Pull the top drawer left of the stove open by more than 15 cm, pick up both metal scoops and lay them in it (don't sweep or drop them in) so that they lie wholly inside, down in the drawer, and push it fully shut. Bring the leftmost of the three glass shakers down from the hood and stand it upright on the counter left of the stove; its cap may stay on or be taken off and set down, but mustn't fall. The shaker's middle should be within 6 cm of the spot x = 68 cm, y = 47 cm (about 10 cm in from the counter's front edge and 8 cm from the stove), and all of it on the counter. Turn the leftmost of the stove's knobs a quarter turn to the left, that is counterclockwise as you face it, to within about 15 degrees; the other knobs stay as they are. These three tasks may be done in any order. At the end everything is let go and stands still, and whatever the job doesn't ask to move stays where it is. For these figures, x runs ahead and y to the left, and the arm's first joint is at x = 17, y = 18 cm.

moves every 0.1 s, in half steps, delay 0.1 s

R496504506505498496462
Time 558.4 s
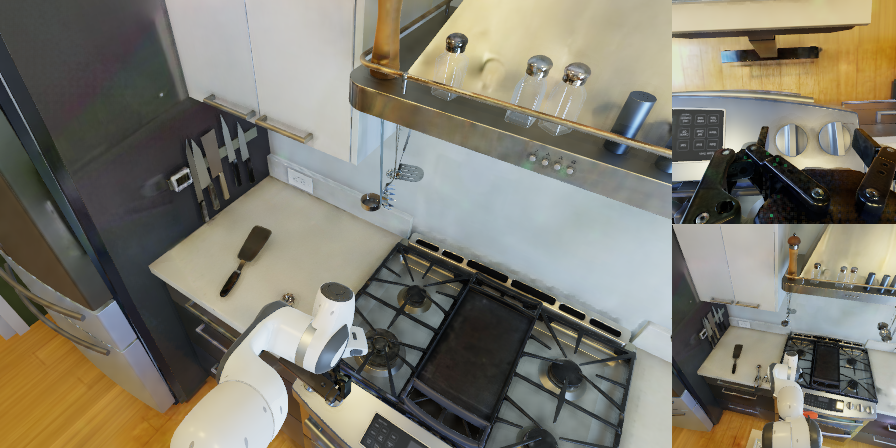C545 R493767367488598485421500561089e456658273

R494508511512498491462
R485514521524496484462
R476520525532494477479
R468518523538494472494
R464512519541496468500
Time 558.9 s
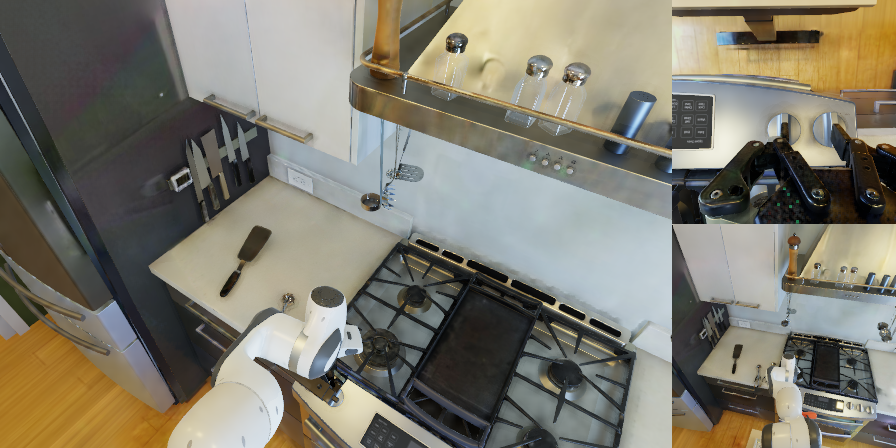C545 R492770372495600494419499558050e455658272

R467510515544496470500
R471510514546496469500
R480518515541498473500
R486524512533498476500
R491526510527500481500
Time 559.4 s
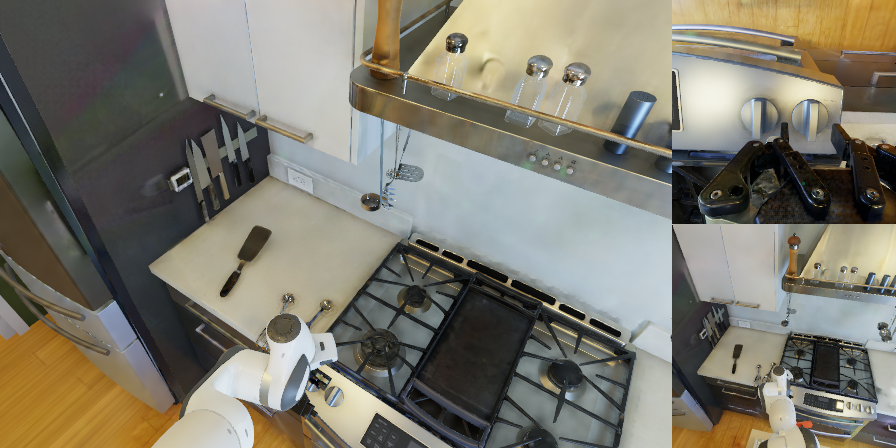C545 R486776378512598518416500554050e449660265

R497520508520500485500
R505516507513502490500
R511514506508502493500
R516514507505502496500
R514516509
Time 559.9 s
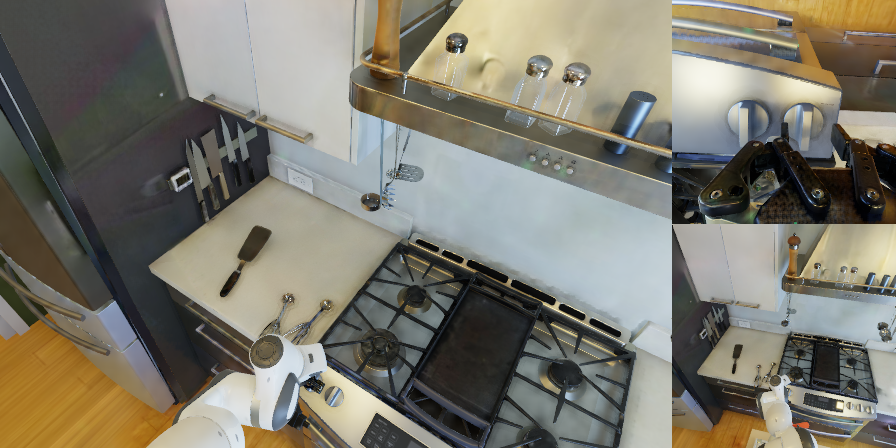C545 R484780380518594528415500553050e447661265

R514518509
R513520510
R512516508
R511512506
R509506507502502495489
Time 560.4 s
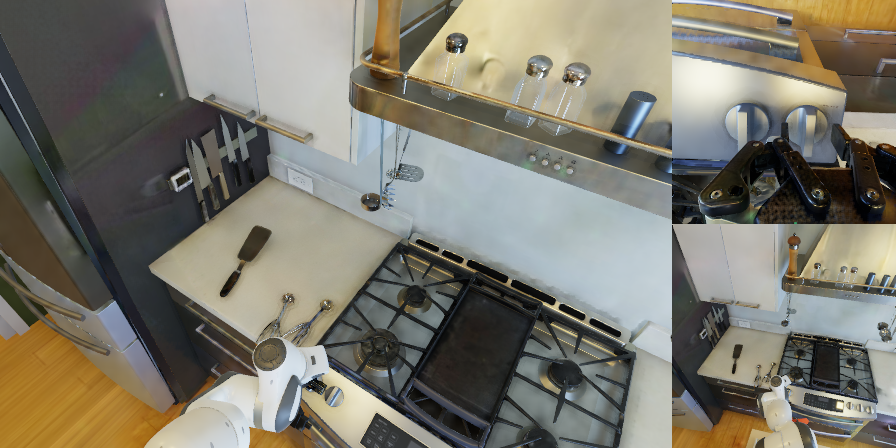C545 R485783381517594528416499554050e448660269

R509502505502502495489
R509500505502502495489
R509498505
R510498504
R508498503
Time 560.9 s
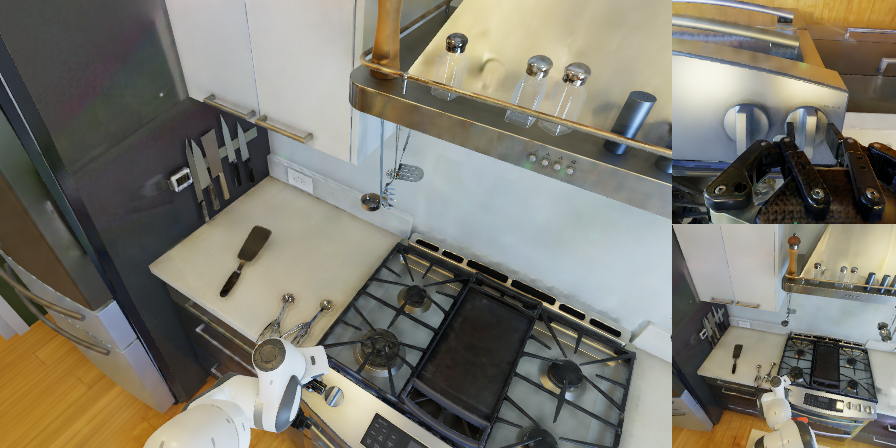C545 R486784381518594528416500554039e448660270

R505500502
hold
hold
hold
R500500500500500500489
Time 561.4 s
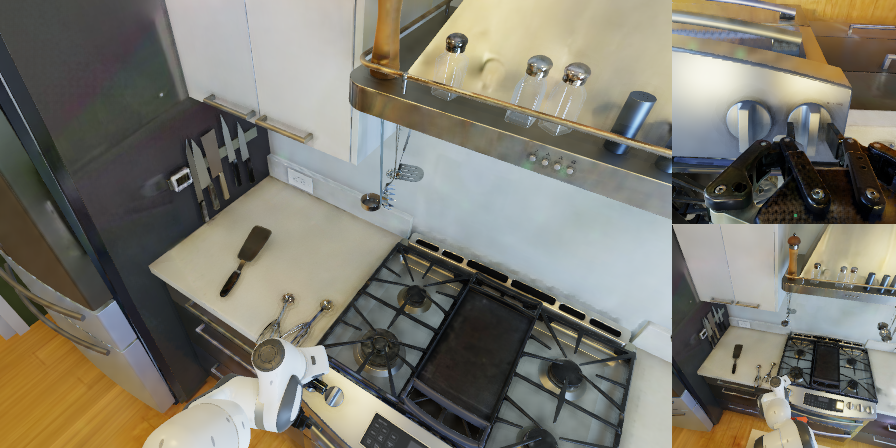C545 R487784381520594529416501555039e448660270

R500500500500500500489
R500500500500500500490
hold
hold
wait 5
R500500500500500500490
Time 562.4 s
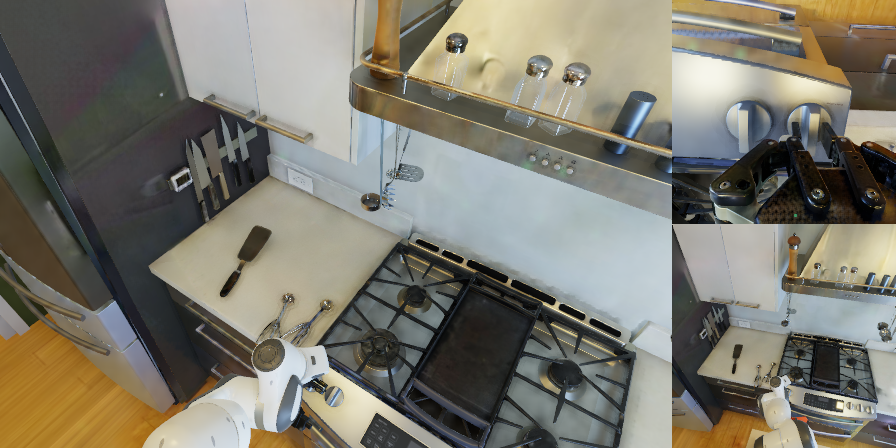C545 R487784381520594529416501555028e448660271

R500500500500500500490
R500500500500500500490
hold
hold
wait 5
R500500500500500500482
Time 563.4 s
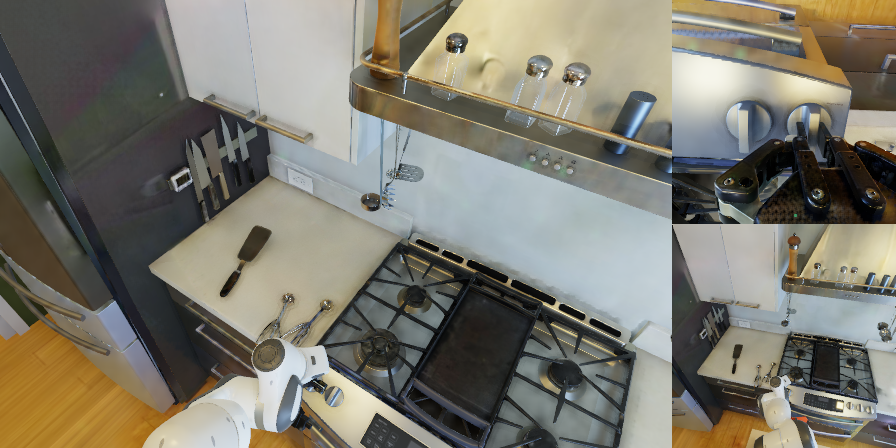C545 R487784381520594529416501555018e448659271

R500500500500500500482
R500500500500500500483
R503500497500500500489
R503500497500500500489
R503500497500500500489
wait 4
R503500497495478493490
R503500497490454487490
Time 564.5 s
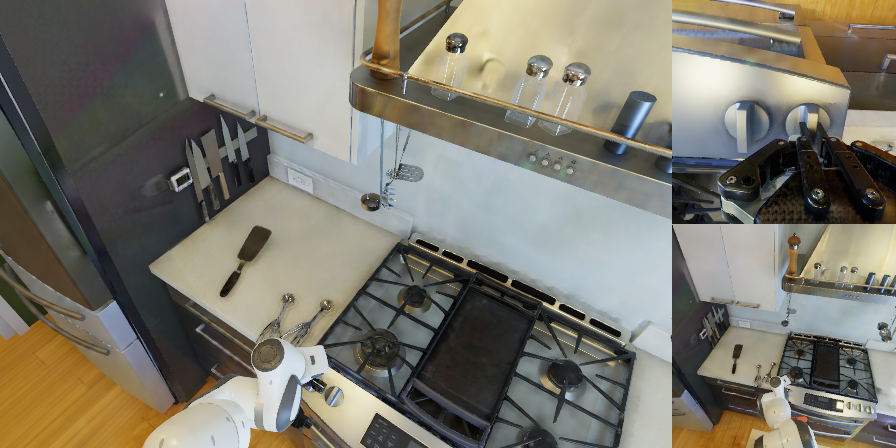C545 R486784382520594529416501554012e448659271

R503500497481416475490
R503500497477388468490
R503500497472372464490
R503500497472364462490
R503500497472364462490
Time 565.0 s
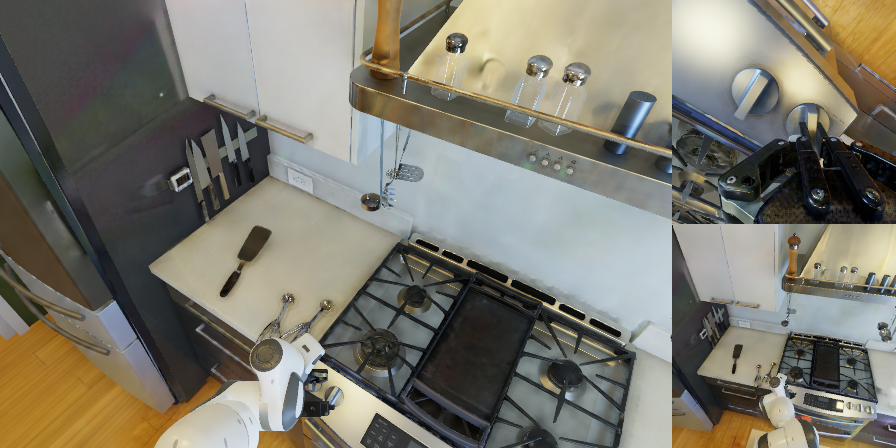C545 R486784382521593529402522498012e452659270

R503500497470364463490
R503500497473382465490
R503500497477396470490
R505500496484432481490
R505500496489462489490
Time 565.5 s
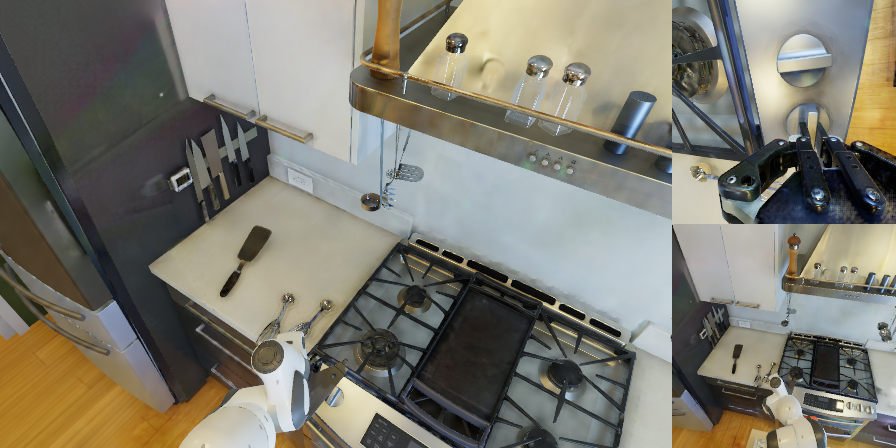C545 R486784382520593530439536430012e459658269

R505500496491482495490
R505500496495490498490
R505500496495492498490
R505500496496494500490
R505500496496496500490
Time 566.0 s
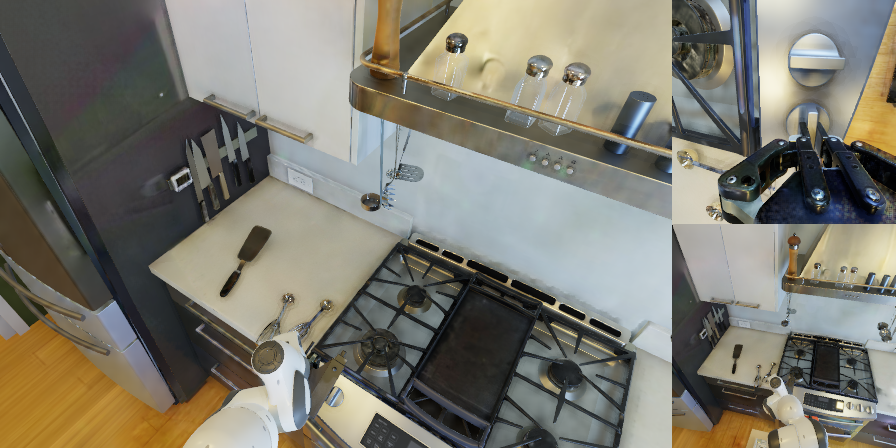C545 R486784382520593530448536423012e460658269

R505500496
R505500496
R505500496
R505500496
R505500496
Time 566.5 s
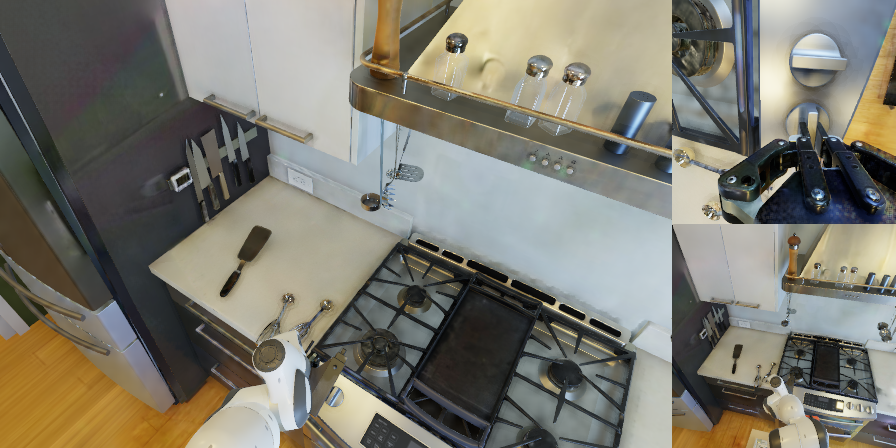C545 R486784382519594529449535421012e461658269

R505500496
R505500496498500501529
R505500496498500501529
R505500496500502500529
R498496505503500501518
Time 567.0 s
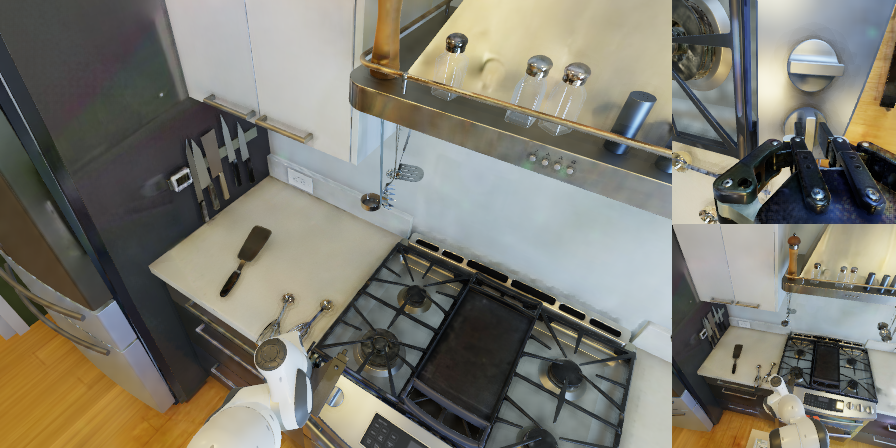C545 R488784380519594527449533421034e461658269

R490494508504500500506
R490494508
R490494508
R490496508
R491496506
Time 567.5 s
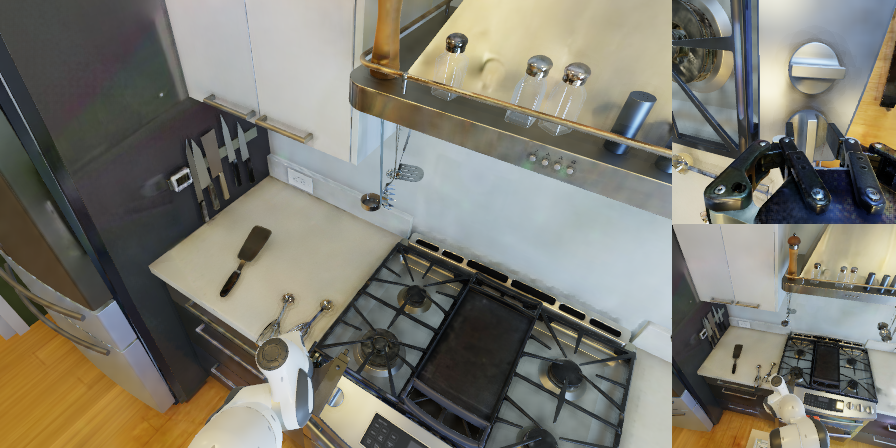C545 R487784381519594528449534421040e461658269

R494498502
hold
hold
R494478491
R489456483
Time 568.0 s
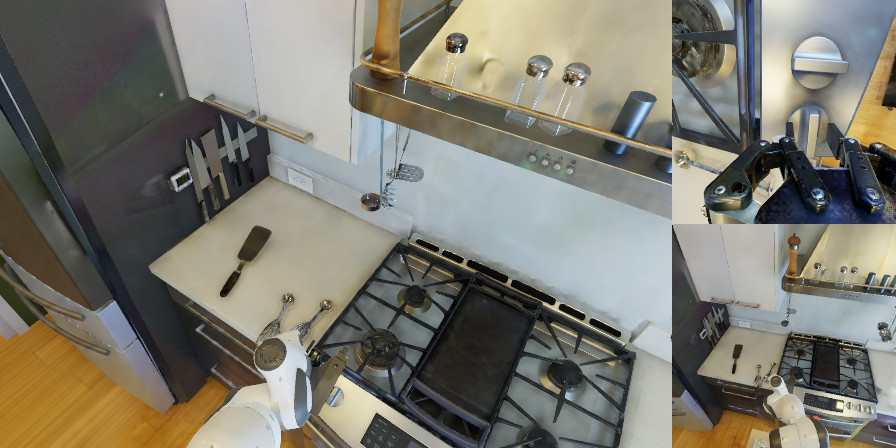C545 R487784382519594529450534421040e461658268

R457452485
R428454488
R409464489
R401484495
R402500498
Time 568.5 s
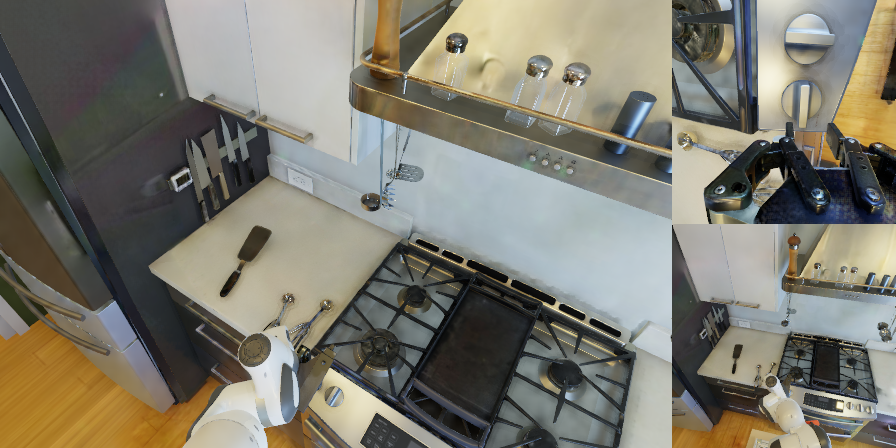C545 R477778382519594530449535421040e459660262

R405512504
R430512502
R428520509
R422526514496500501500
R409532521
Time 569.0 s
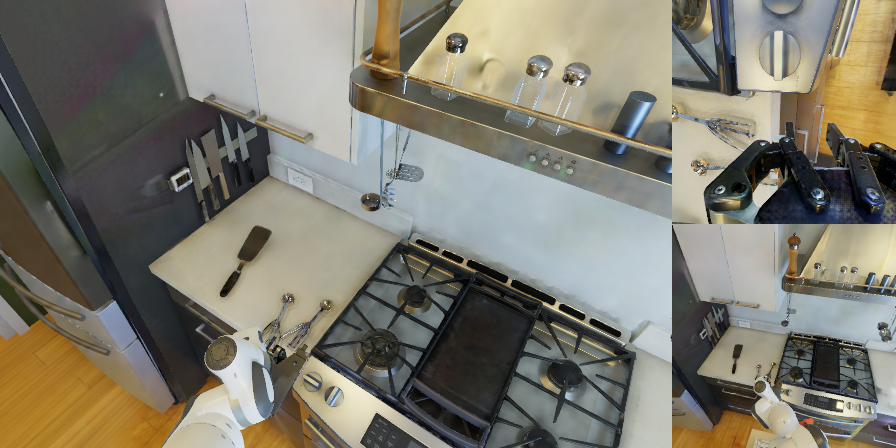C545 R462779382521593531450538422040e457660262

R422530520
R423538529504500499500
R426544536509500494500
R426552542513500490500
R443546536510500492500
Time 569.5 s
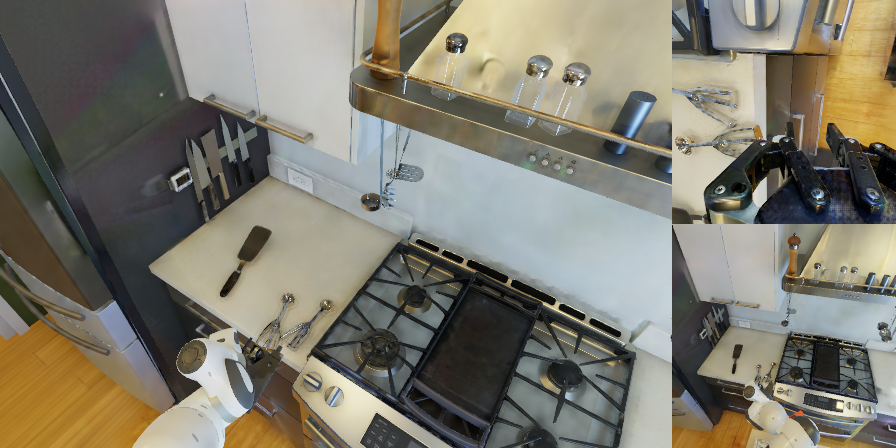C545 R448783385523591535450542424040e453659269

R446550543513500490500
R447552551521500487500
R442554555525500486500e467508612
R435560558526500485500e484510627
R438552555525500488500
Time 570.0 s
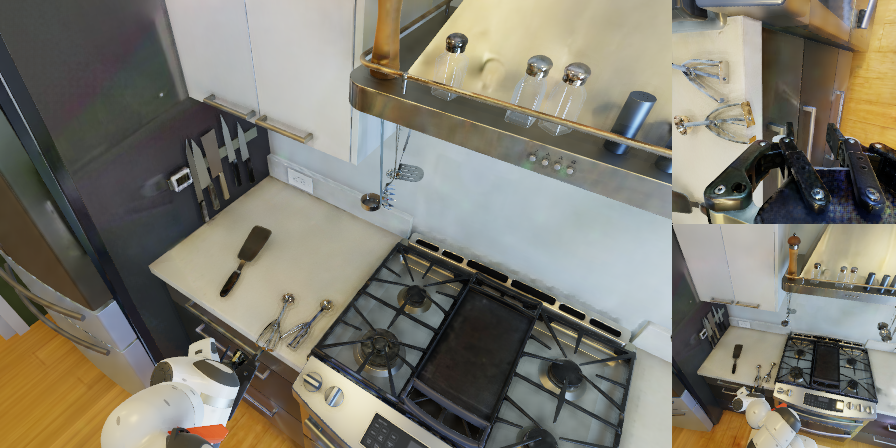C545 R439793390533583546455556430040e442660282

R442538555522500491500e482516594
R442530560525498492500e435534558
R442530571529498491500
R446532580531498485500
R457536586532498478500
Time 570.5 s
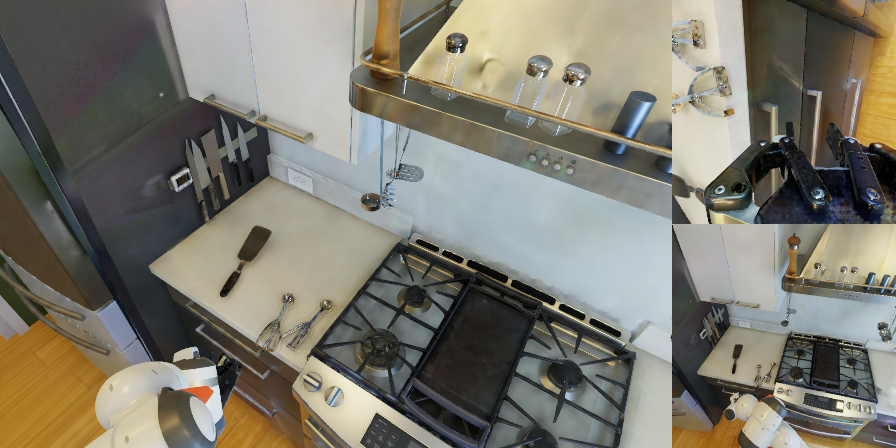C545 R428802397537576554457565438040e433665296

R468530575528496478500
R475526577523496482500
R481516577517496489500
R485508575511498496500
R485500571508498499500
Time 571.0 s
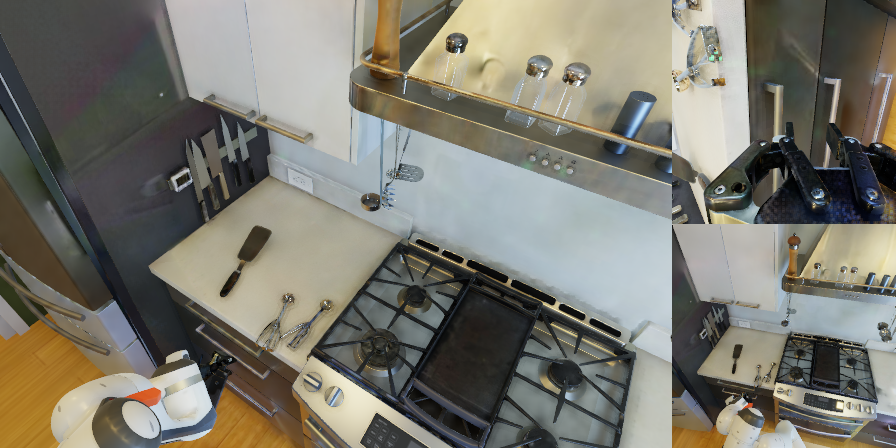C545 R423808406544565563465576446040e413677297

R486498562506500500500
R485496553
R484496547
R486494545e472530505
R486494545506496498500e471530503
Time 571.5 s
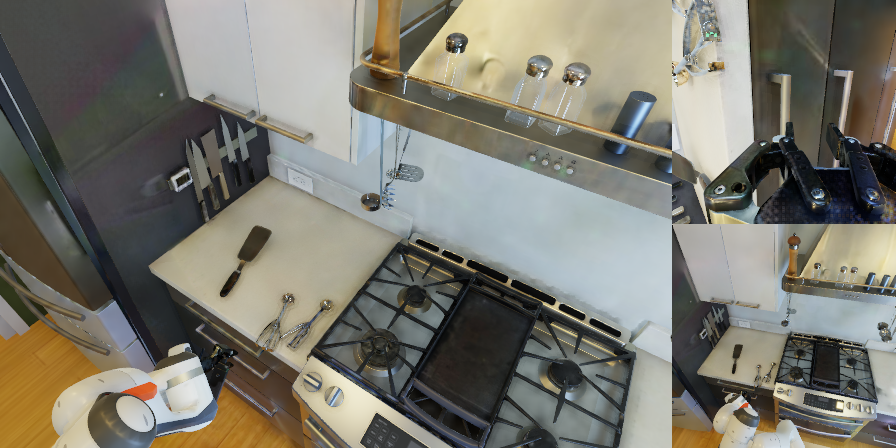C545 R423810412544564563464577448040e410682300

R486494545506496498500
R486492540506496498500
R486492536
R489490530
R487490527
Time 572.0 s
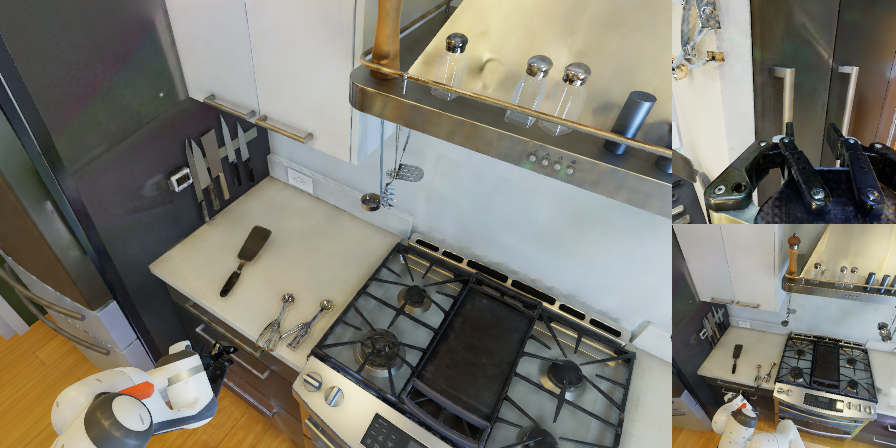C545 R422811415544563564465578448040e408684301

R489488526
R488488524
R492490523
R496492517
R500494511
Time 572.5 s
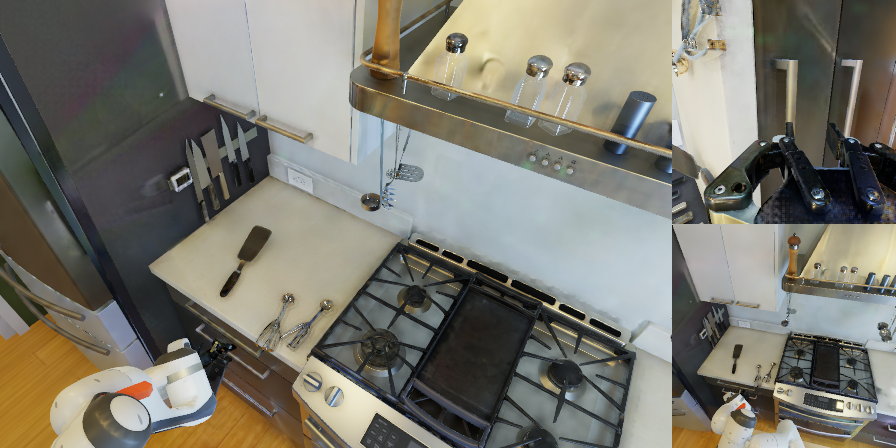C545 R421810417544562565465578449040e407685301

R502496506
R503496501
R501496497
R500496496
R500498496
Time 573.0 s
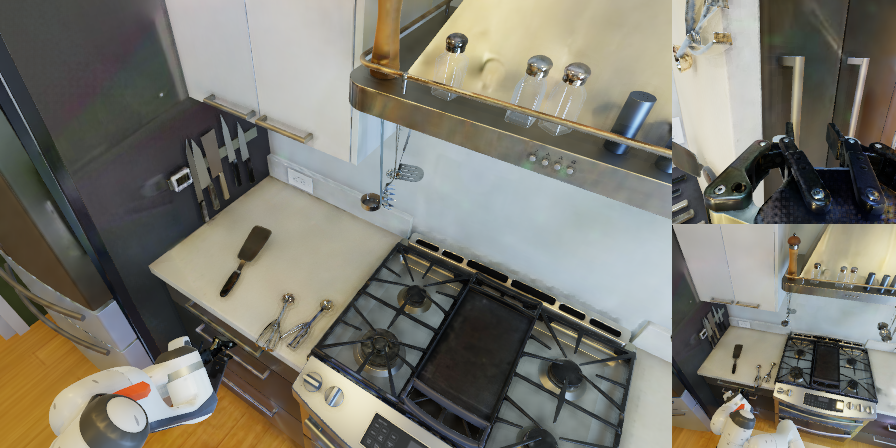C545 R421809419544561566466579449040e406686301

R498498494
R498498494
R498498494
R500498494
R500498496
R503498497
R505500496
R505500496
R502500495
R513510512
R522518528
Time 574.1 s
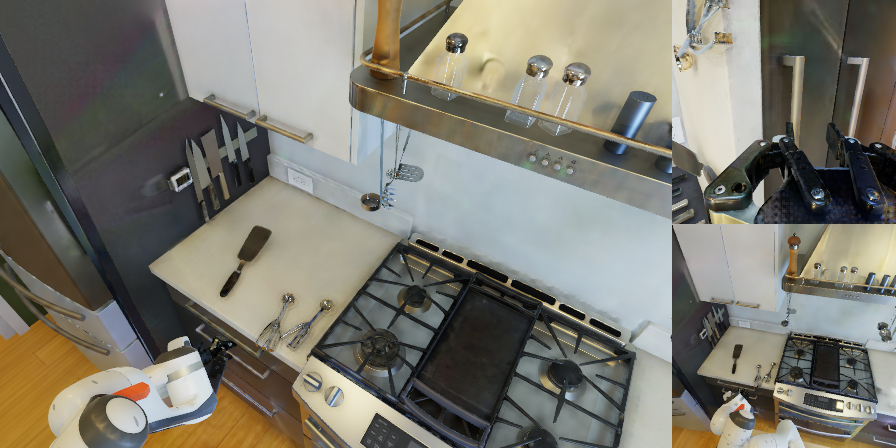C545 R421809419544561566466579449040e406686302

R529524540
R533530551
R529532555
R522530556
R513528549502494495500
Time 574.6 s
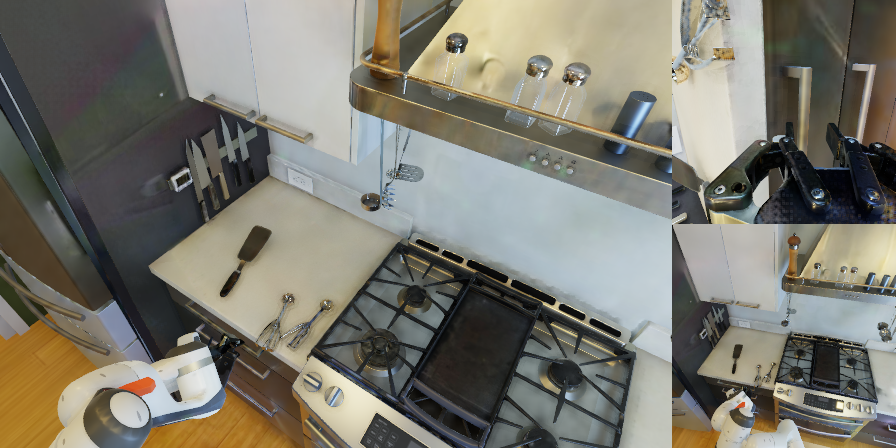C545 R427811422544563564463578449040e405688305

R506526543502494495500
R501524534501494497500
R498522527
R498520522502496499493
R497518519502496499493
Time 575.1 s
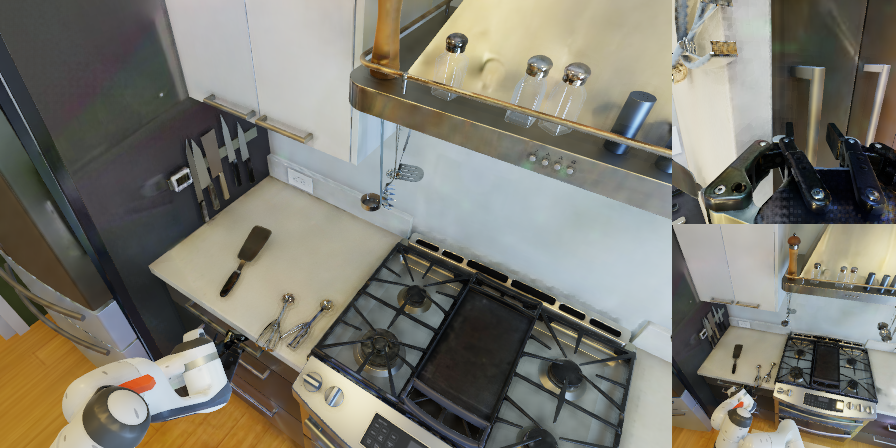C545 R429813426545562564464578449040e403692308

R497518519502496499493
R496518517
R496516517
R498516516
R498512512
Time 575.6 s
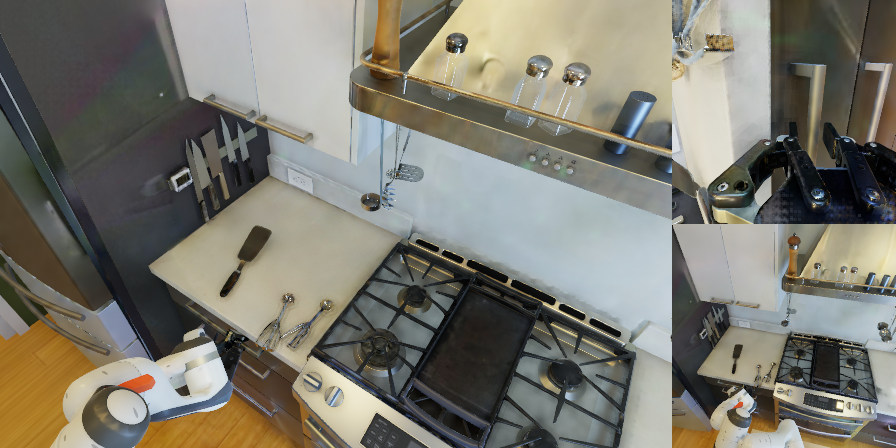C545 R428814427544562565465579449033e402694309

R499506507
hold
R497496499
R497494497498500501493
R499496496498500501493
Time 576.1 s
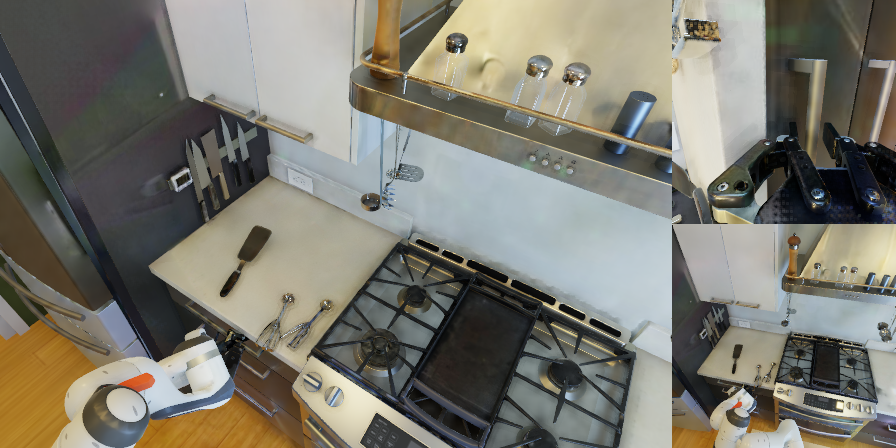C545 R428816429544561566466579449033e401696310

R500496496498500501493e503494497
R500496496
R500496496
R500496496
R500496496
R502496495
R502496495
R503496497
R502496495500502500493
R502496495500502500493
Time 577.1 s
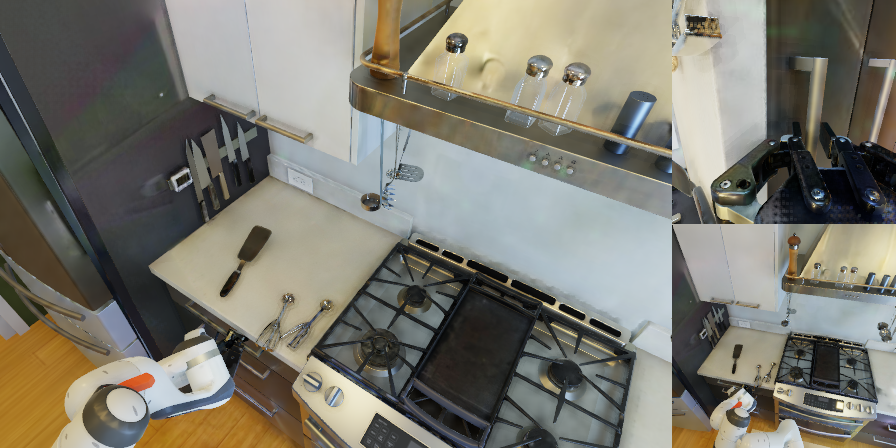C545 R428816429543561566466579449026e401696310

R502498495500502500493
R502498495
R500498496
hold
hold
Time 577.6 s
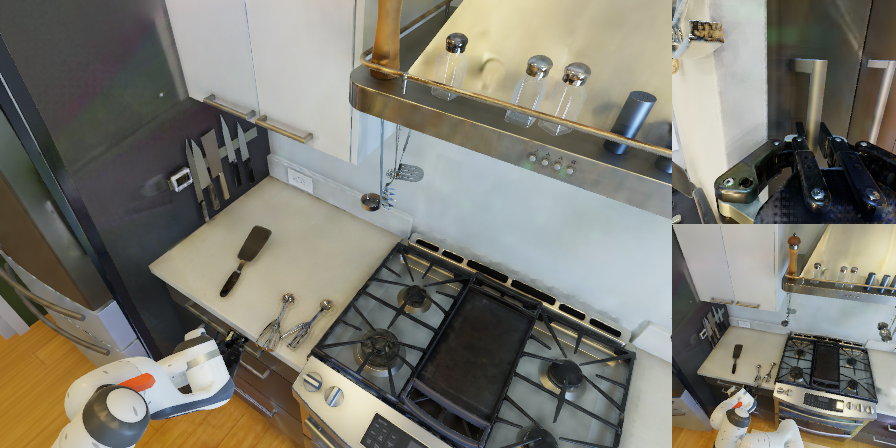C545 R428815429543562565466579449019e402696310

hold
hold
hold
R503498501500500500481
R501500502500500500481
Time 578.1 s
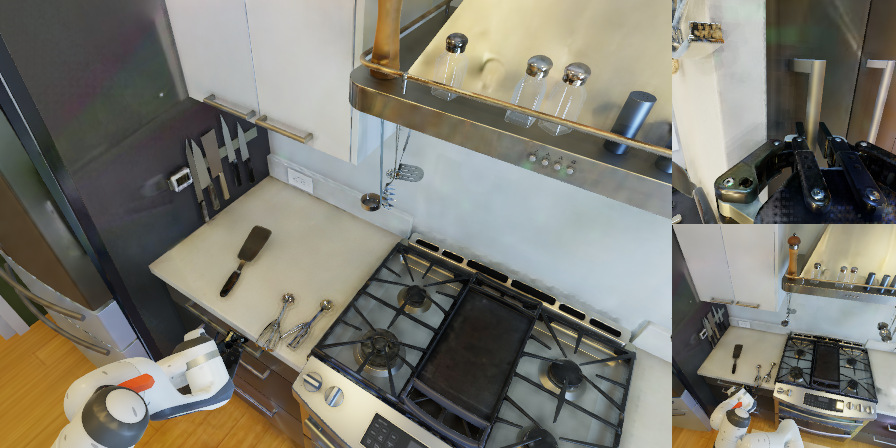C545 R428815428544562565466579449019e402696309

R501500502500500500482
R500502500500500500486
R500502500500500500486
R500502500500500500486
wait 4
R489502483
R478502466
R461502440
R445502416
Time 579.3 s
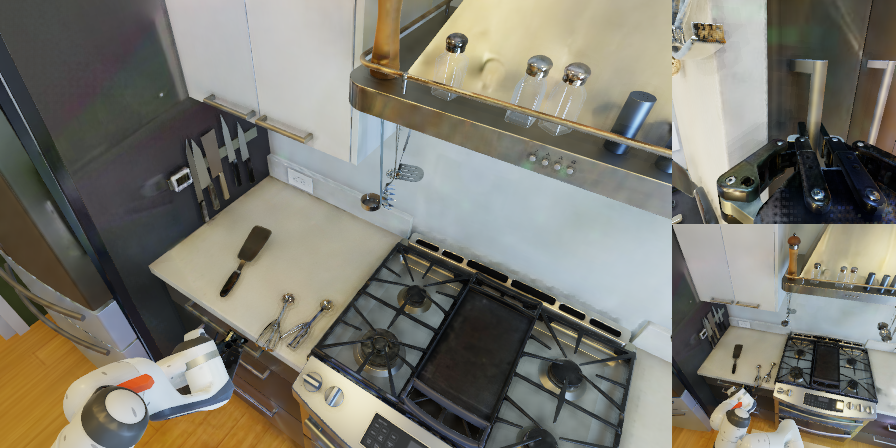C545 R428815428544561566466579449014e401695308

R437502407
R431502398
R430502396
R435502403
R436502405
